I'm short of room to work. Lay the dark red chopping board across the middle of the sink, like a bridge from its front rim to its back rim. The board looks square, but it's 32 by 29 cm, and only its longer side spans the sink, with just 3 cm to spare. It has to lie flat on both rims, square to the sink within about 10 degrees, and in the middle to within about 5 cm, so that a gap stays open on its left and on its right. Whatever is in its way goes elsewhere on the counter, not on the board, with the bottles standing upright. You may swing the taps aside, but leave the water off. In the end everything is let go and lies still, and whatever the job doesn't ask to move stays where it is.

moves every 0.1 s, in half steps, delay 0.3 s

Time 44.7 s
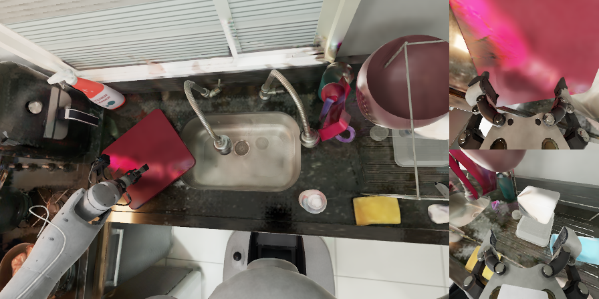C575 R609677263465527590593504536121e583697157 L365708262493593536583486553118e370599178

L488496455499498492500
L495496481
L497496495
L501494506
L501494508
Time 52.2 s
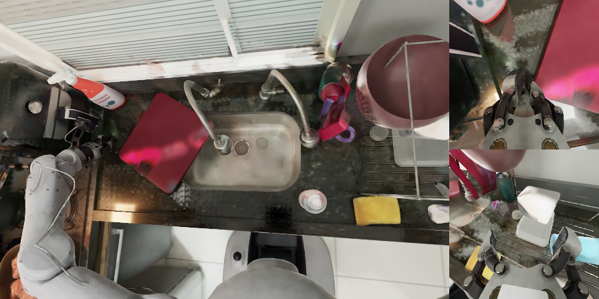C575 R609677263465527590593504536121e583697157 L339707299515583553597500474000e373619209

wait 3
L498522498
L501542496
L504552491
L506548491
L517528485
L528512479498498500500
L540498473500496498500
L547498464500494498500
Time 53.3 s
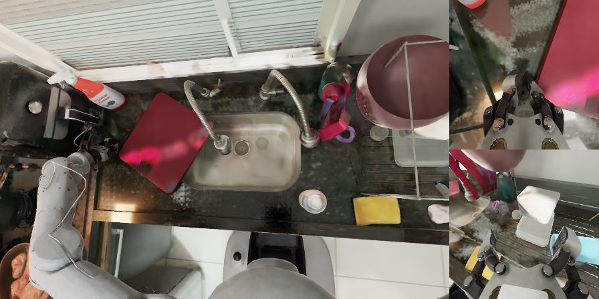C575 R609677263465527590593504536121e583697157 L340717297514584553597500474000e373622210

L552498461501494496500
L556496464501494494500
L555494469501492496500
L558494472503494496500
L563494479503494494500
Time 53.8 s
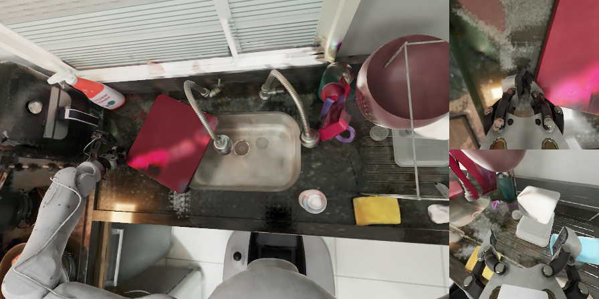C575 R609677263465527590593504536121e583697157 L348718289510584553598501479000e368620196

L573492491506492491500e504616415
L573488499508492491500e508550457
L563498487502494498500
L559502489500496500500
L552502493500498498500
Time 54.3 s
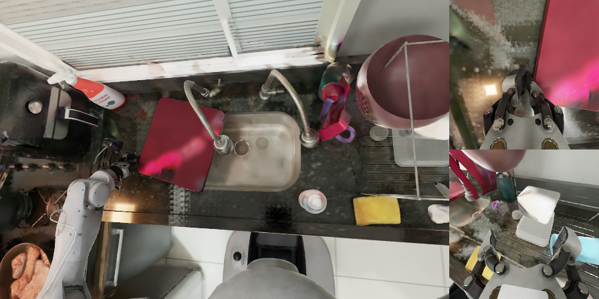C575 R609677263465527590593504536121e583697157 L363717282507584554599500488000e365639173

L541502497500498498500
L523502496
L523502498
L522502500498498500500
L524502502
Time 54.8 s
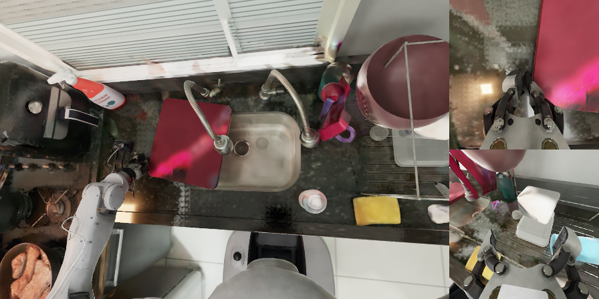C575 R609677263465527590593504536121e583697157 L373717281505584555600500492000e366642170

L522500502
L520500502500500498500
L520500502
L518500503500498500500
L514500503
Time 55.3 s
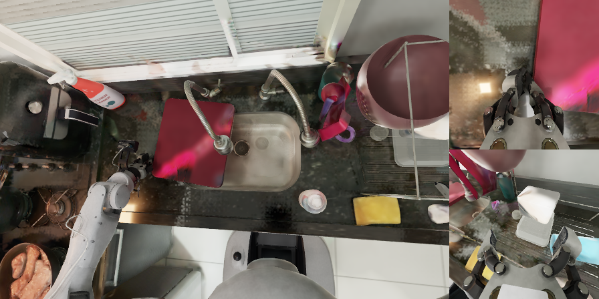C575 R609677263465527590593504536121e583697157 L377717281504584554600500493000e365641171

L510500502
L506500501
L504500501
hold
hold
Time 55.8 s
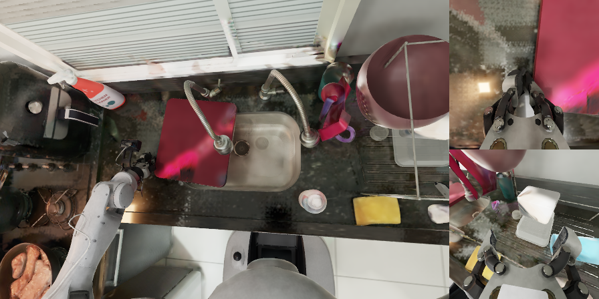C575 R609677263465527590593504536121e583697157 L379717281503584554600500494000e365640173

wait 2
L497496528
L492494551
L484490544
L491490529
L502494543502496498500
L507498562502494500500
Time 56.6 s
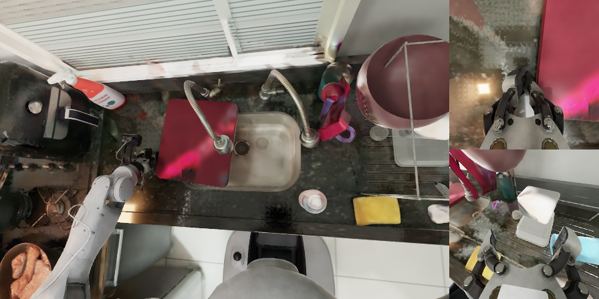C575 R609677263465527590593504536121e583697157 L379717287504584553600499494000e365638179

L515494570504494499500
L515490574504494499500
L510494575502494498500
L512496567
L517498562502496498500
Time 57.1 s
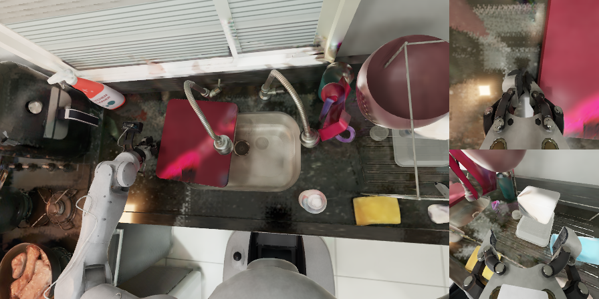C575 R609677263465527590593504536121e583697157 L380717299502584554600500497000e370653186

L521502563500494500500
L535502531
L543500498
L544502480
L547506476
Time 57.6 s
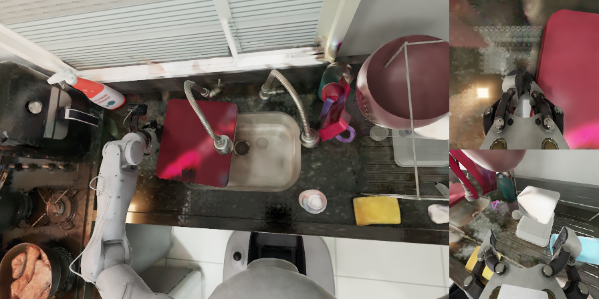C575 R609677263465527590593504536121e583697157 L384717314500584555600500501000e377662200

L543506477
L536504480
L530506481
L516506489
L512506490
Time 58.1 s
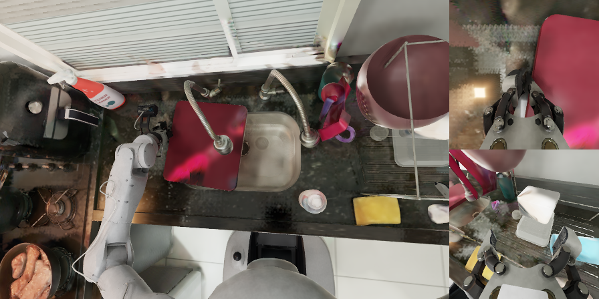C575 R609677263465527590593504536121e583697157 L395716311499583555600500501000e378663199

L514506488
L516506489
L514508488
L514508488
L516508489
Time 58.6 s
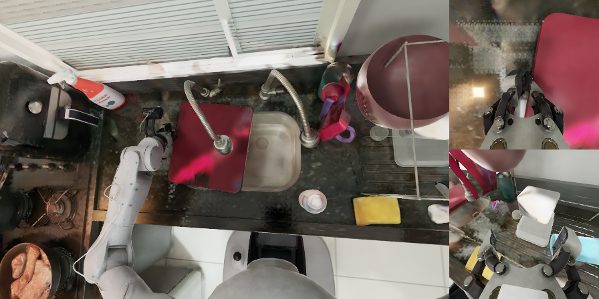C575 R609677263465527590593504536121e583697157 L400716309499583556600500501000e378664198

L514508490
L507508493
L503508494
L503506494
L503506494
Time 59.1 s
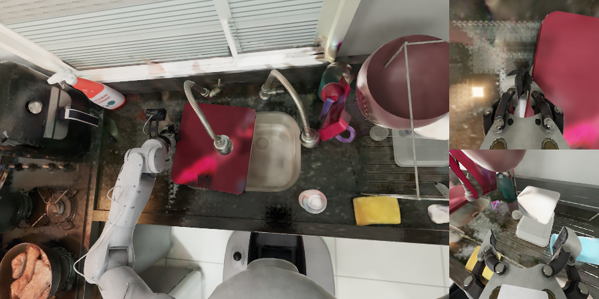C575 R609677263465527590593504536121e583697157 L403716308499583556600500501000e378664197

L501506496
L500506498
L500504498
hold
hold
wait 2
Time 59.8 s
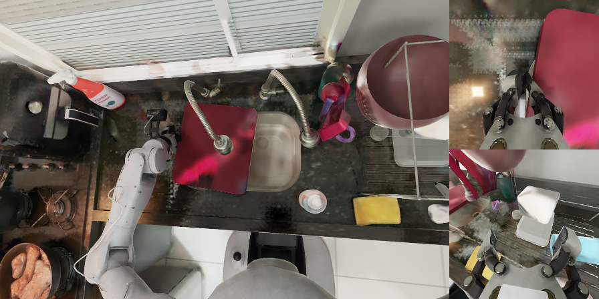C575 R609677263465527590593504536121e583697157 L403717307500584555600500501000e378664197

L491500480
L483500462
L480500454
L482496454502498500500
L504496468
L521496484
L532494492
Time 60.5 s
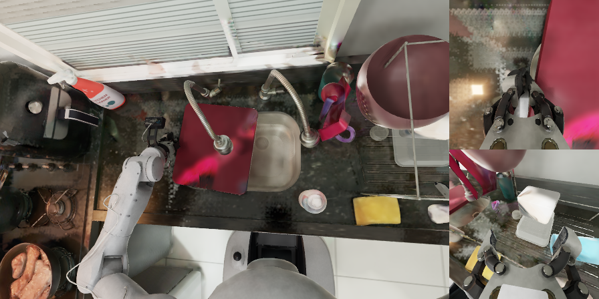C575 R609677263465527590593504536121e583697157 L401718299500584554600499501000e375662191

L532496490
L528498491
L517498495
L515498497
L514498499
